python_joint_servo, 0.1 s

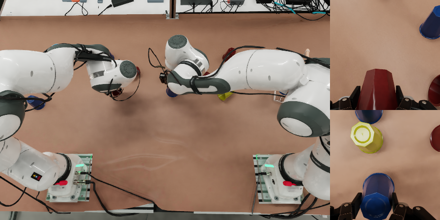R joints 53 30 -1 -101 2 132 61, 409 -2 110, -1 2 -100, -20 -98 -2, 54. L joints -27 9 -10 -139 43 133 -126, 415 326 92, 23 44 -87, 82 -57 -8, 63. Camera -52 24 1048, 33 2 -94, 0 -100 -2
right.servo_j([0.921, 0.530, -0.014, -1.766, 0.030, 2.307, 1.070])
right.gripper.move(0.054)
left.servo_j([-0.464, 0.159, -0.177, -2.431, 0.747, 2.330, -2.202])
left.gripper.move(0.063)

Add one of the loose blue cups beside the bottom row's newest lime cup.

right.servo_j([0.923, 0.653, -0.017, -1.616, 0.013, 2.270, 1.046])
right.gripper.move(0.015)
left.servo_j([-0.500, 0.270, -0.166, -2.373, 0.831, 2.365, -2.412])
left.gripper.move(0.023)
